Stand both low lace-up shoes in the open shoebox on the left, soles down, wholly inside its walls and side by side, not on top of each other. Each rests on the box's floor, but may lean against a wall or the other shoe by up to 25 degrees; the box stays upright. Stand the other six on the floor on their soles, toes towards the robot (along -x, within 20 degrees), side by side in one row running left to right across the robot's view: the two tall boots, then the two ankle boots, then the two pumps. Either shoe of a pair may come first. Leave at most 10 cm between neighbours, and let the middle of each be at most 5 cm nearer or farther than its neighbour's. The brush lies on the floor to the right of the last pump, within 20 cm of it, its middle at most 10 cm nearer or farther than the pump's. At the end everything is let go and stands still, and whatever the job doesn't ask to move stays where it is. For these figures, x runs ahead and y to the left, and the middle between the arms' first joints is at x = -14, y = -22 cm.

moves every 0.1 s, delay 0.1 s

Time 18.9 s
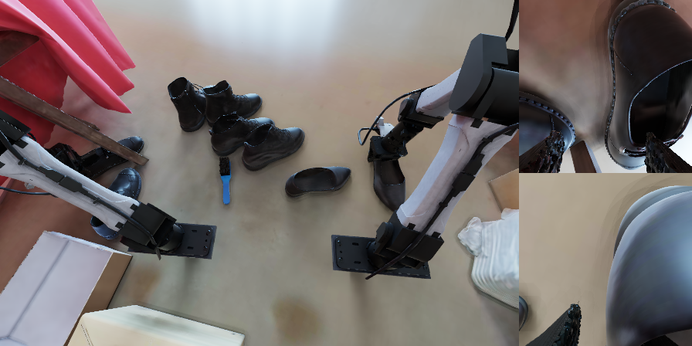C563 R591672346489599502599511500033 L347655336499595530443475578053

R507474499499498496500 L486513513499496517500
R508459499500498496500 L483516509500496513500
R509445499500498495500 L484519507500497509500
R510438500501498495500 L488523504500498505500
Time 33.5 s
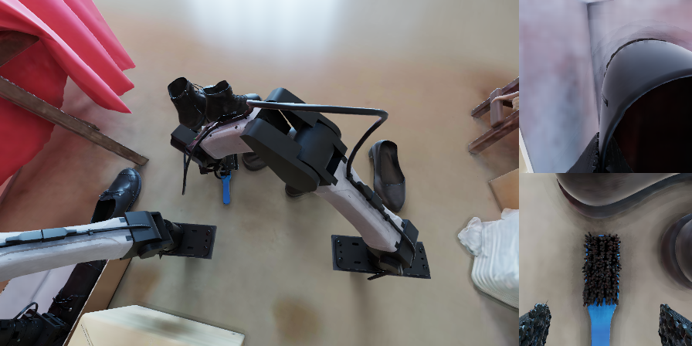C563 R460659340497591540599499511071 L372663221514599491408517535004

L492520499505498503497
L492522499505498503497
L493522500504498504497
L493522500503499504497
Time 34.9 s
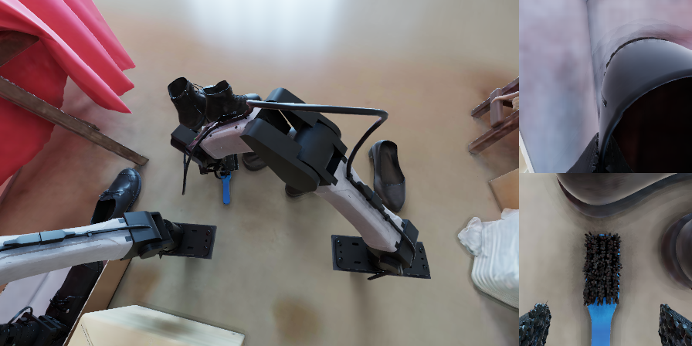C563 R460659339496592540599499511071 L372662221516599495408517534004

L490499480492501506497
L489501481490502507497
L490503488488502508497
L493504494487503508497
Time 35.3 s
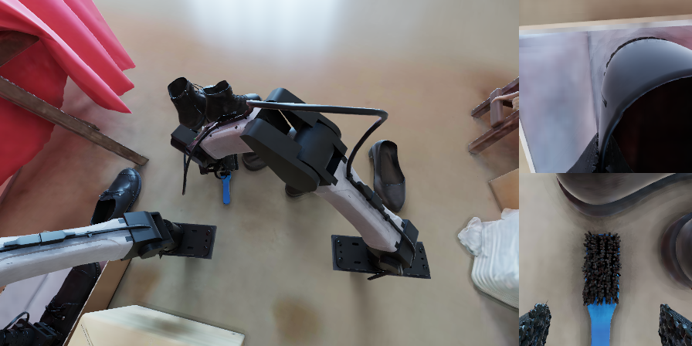C563 R460659339496592540599499511071 L370662216512599489407515534004

L496505500487503508497
L494500501486503509497
L493500501486503509497
L492500502487503510497
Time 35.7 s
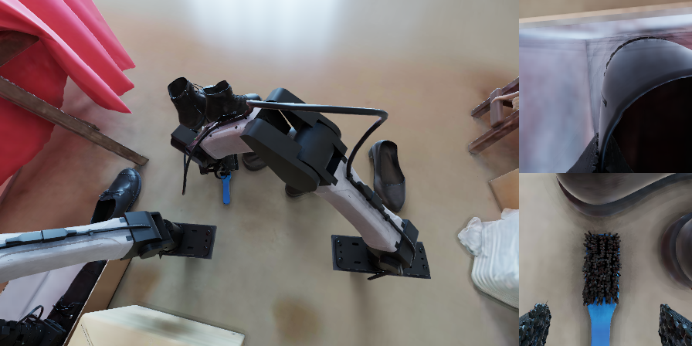C563 R460659339496592540599499511071 L371665216508598479407515535004

L492501503489502509497
L492502503490502508497
L492501503492502507497
L494502505494502506497
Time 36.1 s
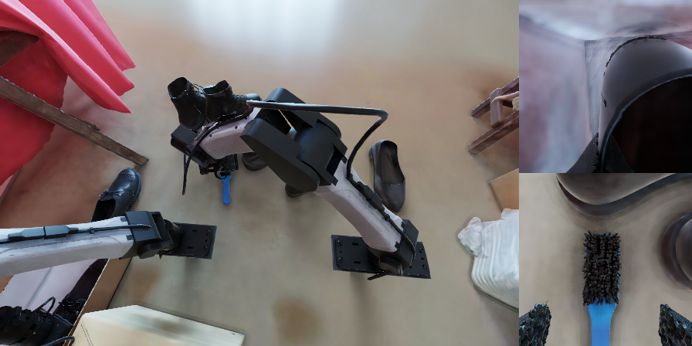C563 R460659339496592540599499511071 L371666217503596472407514535004

L494503506495502505497
L494503505496502505497
L494503505497502504497
L494503505498502504497
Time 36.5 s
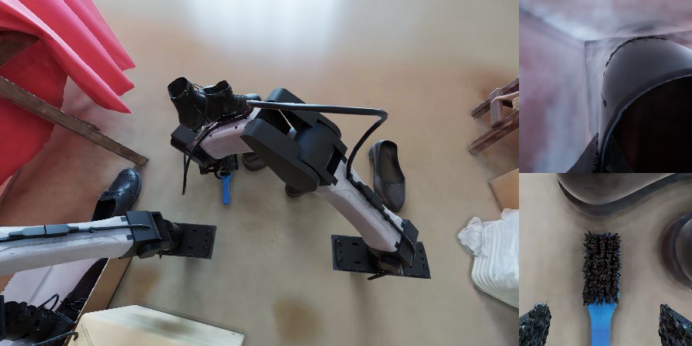C563 R460659339496592540599499511071 L371667218502595469407514534004

L494503505498502504497
L494503505498502504497
L494503505498502504497
L494503505498501504497
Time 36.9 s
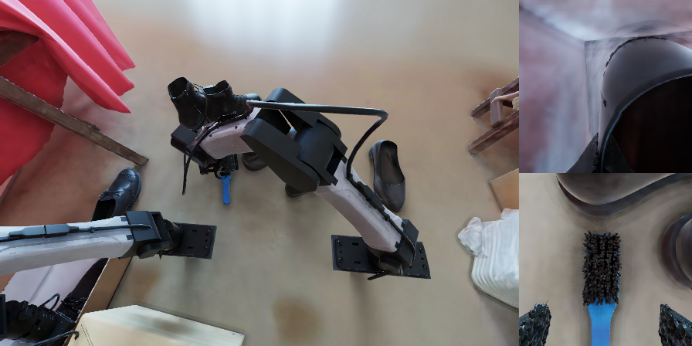C563 R460659339496592540599499511071 L371667218502595468407514534004

L494503504499501504497
L494503504499501504497
L494503504499501504497
L494503504499501504497
R499510499 L497501502500501502523
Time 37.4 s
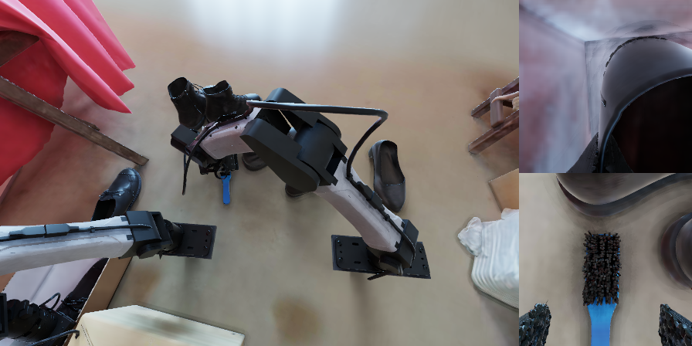C563 R460659339496592540599499511071 L371667218502595468407514534004

R498519499500499500500 L500500500500500500523
R499528498 L500500500500500500517
R497531499500498501500 L502500498
R493528504501498502500 L503491502
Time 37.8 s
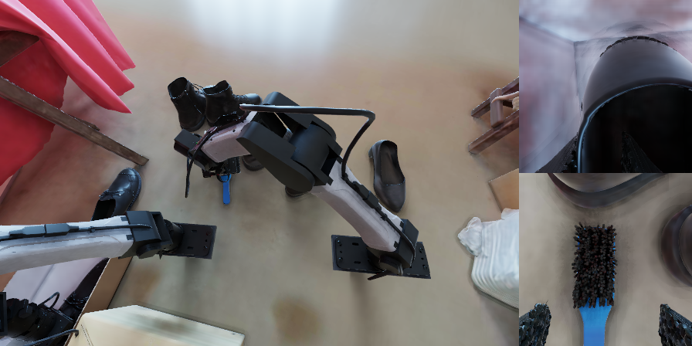C563 R461665338499592539599496511071 L370667218500595468407512535025

R490524509502498503500 L503482505
R488520512502498504500 L503469510
R486515514503498505500 L503457514
R483505515503498506500 L502462512
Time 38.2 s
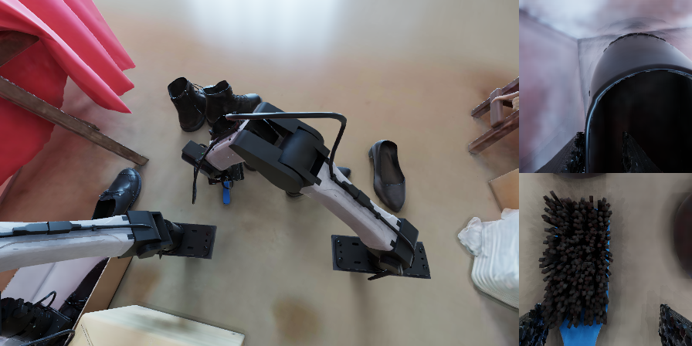C563 R463676337501593537599494512071 L370662220500595468408512536025

R482499517504499506500 L504462513
R482497517504499506500 L506462513499497498500
R486499515503499505500 L505465510499497498500
R489500513503499504500 L501462506498497500500
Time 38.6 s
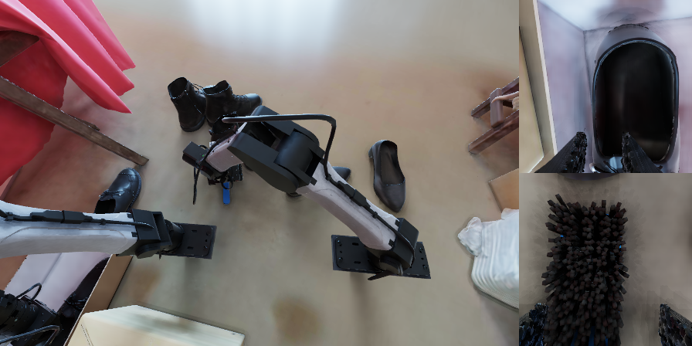C563 R461678339499593538599496512071 L370651224500595469408513538025

R489502513502499504500 L501463503498497500500
R490502513502499503500 L503472503498497499500
R491502511502499503500 L502481502498497499500
R493502509502499502500 L503489500498497499500
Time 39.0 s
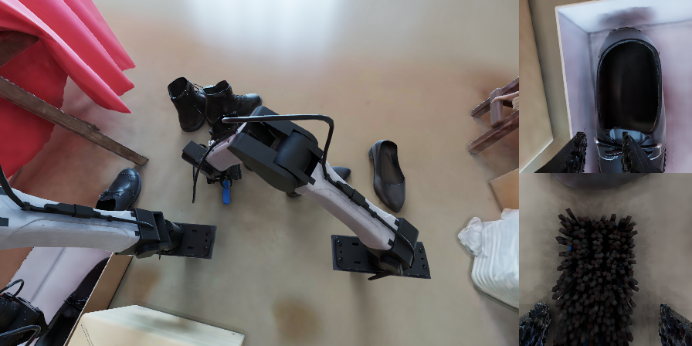C563 R460678340498592538599497512071 L370643225500595469408513537025

R495502508 L502493499498497500500
R495502508501499502460 L500492498498497501500
R495502508501499502460 L499492497498498501500
R497502507501499501460 L498492497498498502500
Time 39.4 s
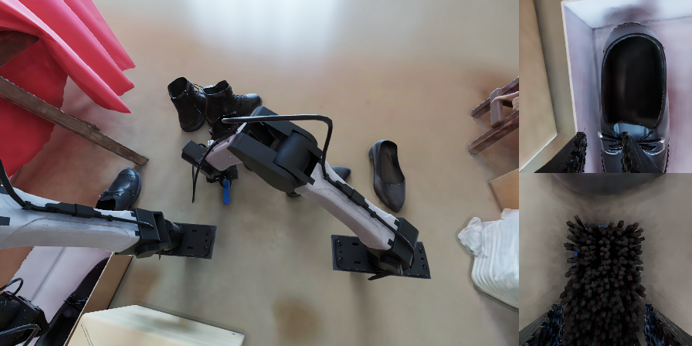C563 R459678341497592539599498512045 L371642226502595469408514536025

R499501505501499501463 L497493498498499502500
R499501505501500501464 L498496499
R499501503500500500464
R500494502
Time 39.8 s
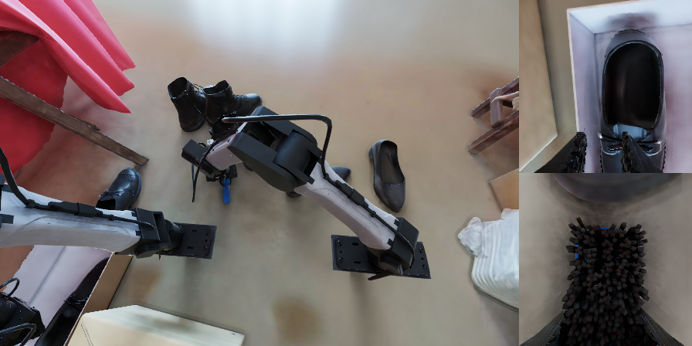C563 R459678342496592539599499513037 L370641225501595468407513535025

R500486502
R501477501
R501470501
R499465501
R500462501
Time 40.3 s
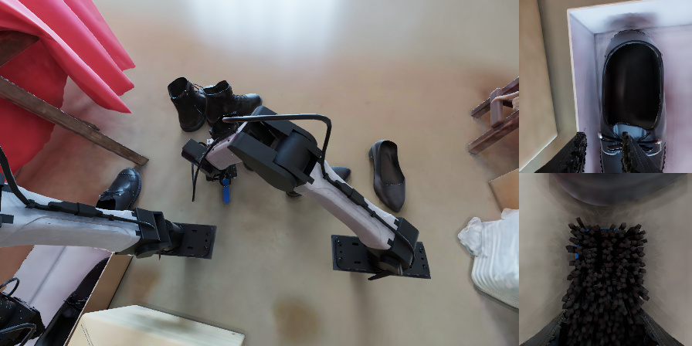C563 R458678342496592539599499513037 L370641225501595468407513535025

R499458501
R496455502
R493453502502500503490
R490451503503500504490
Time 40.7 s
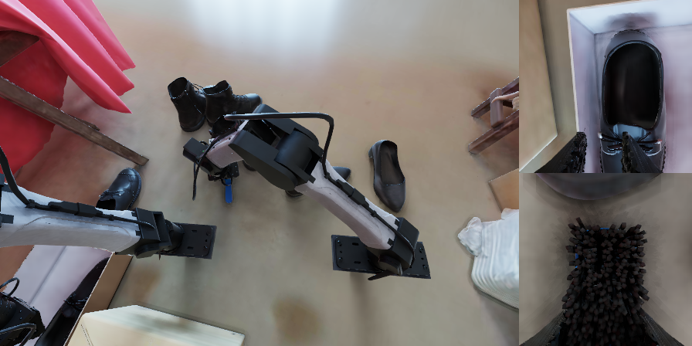C563 R461678341500593537599495513037 L370641225501595468407513535025

R489450504504500505490
R489450504504500505490
R490453503503500505490
R491457502503500504490
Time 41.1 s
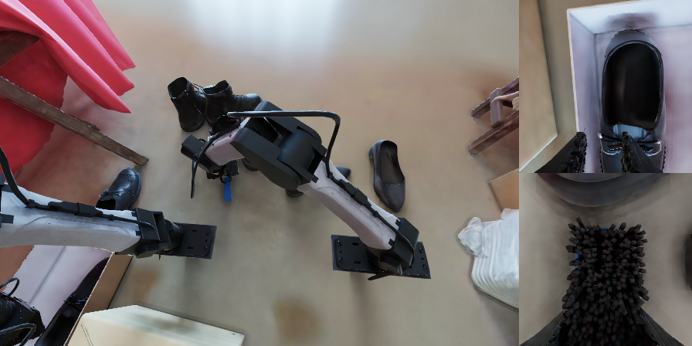C563 R461674342499593537599496513037 L370640225501595468407513535025

R492461502503500504490
R492463502503500504490
R491462502503500504490
R491462502503500504490
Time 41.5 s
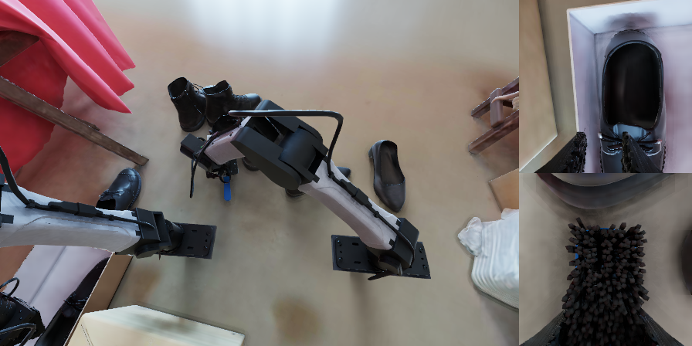C563 R461673342499593537599496513037 L370640225501595468407513535025

R491465503503500504490
R492471503503500504490
R494482501502500503490
R498492500
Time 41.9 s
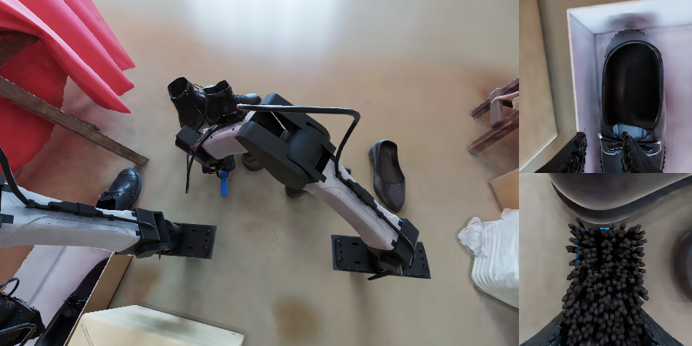C563 R459665343496592539599499513037 L370640225501595468407513535025

R501501499
R503504498
R502503499
R501502500
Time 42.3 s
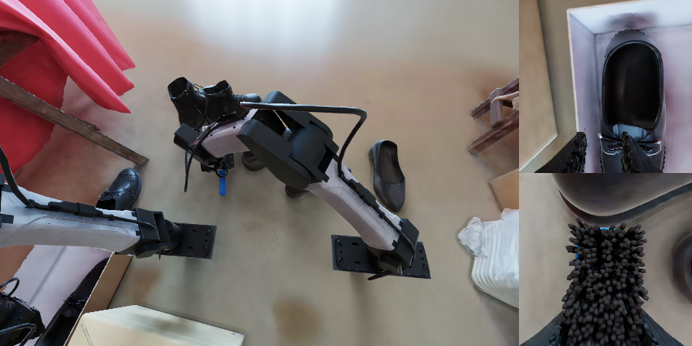C563 R459664343495592540599499513037 L370640225501595468407513535025

hold
hold
R507493497 L500500511501499500540
R515485493 L500499523501497501540
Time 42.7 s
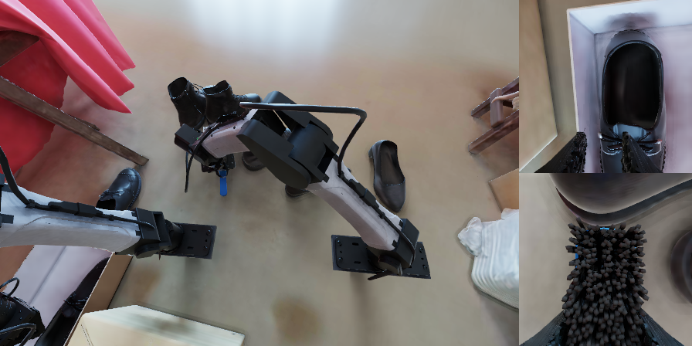C563 R459664343496592539599499513037 L370640226501595468407513535034

R525477488 L502498536502496501540
R526469489502501503490 L507497542503494501530
R524467490503501505490 L514498544504492499521
R524471492504501506490 L518500544505490498506
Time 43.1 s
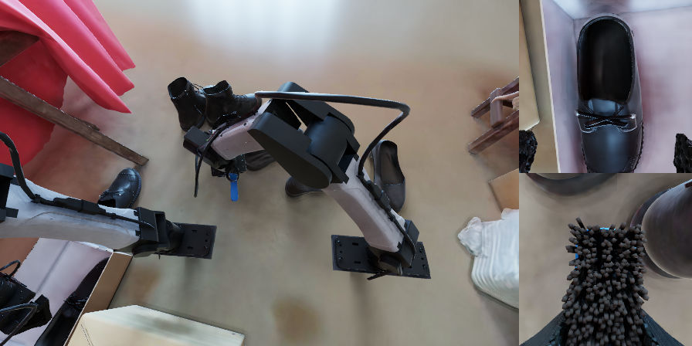C563 R470659336500593537599495513037 L366639235497595468407509535091

R526476493504501506490 L519502545505489498500
R529479494503501505490 L520502546505489498500
R518484500503501505490 L520503534505491497500
R518483501503501505490 L520502534505490497500
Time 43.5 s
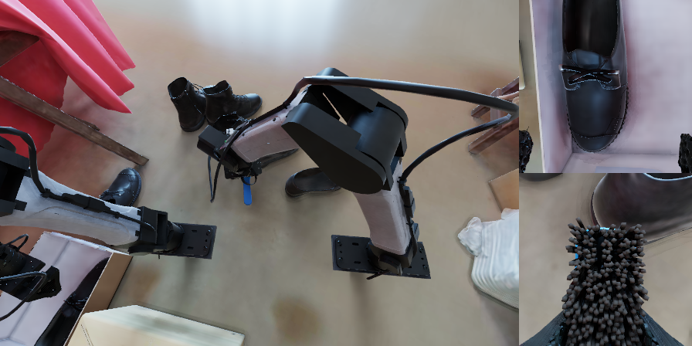C563 R482652331499593538599496511037 L366638249495595469405506531093

R521484499503500505490 L520502536505490497500
R531483494502500504490 L520502543505490496500
R521485498502500504490 L520502534505492496500
R519486499502500505490 L520502532505491496500
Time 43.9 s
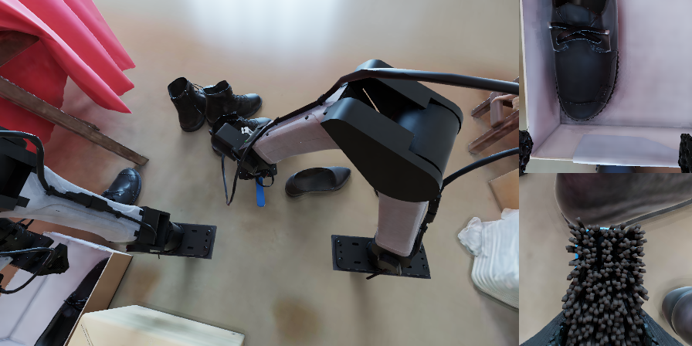C563 R492647328499592539600497509037 L366637261495596472404503527093

R522488498502499504490 L519500533504490497500
R533489494501500503490 L518499540504490497500
R522490497500499503490 L516499532504492497500
R521490499501499504490 L514498530504490497500
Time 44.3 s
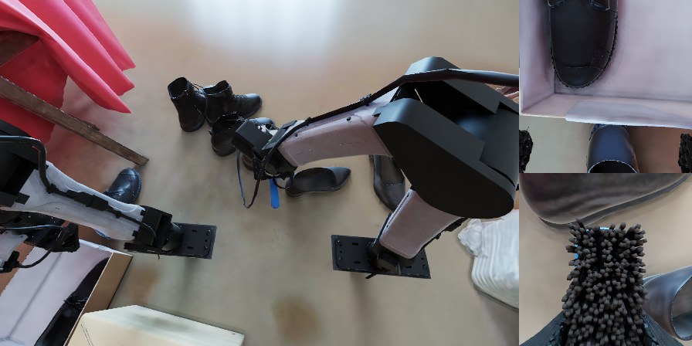C563 R503643326499592540600498507037 L368637272495596474403501524093

R524492498500499503490 L511497531504489498500
R536493494 L510497539504489498500
R524493498 L511500531503491496500
R524494498499498502490 L512506527503490495500
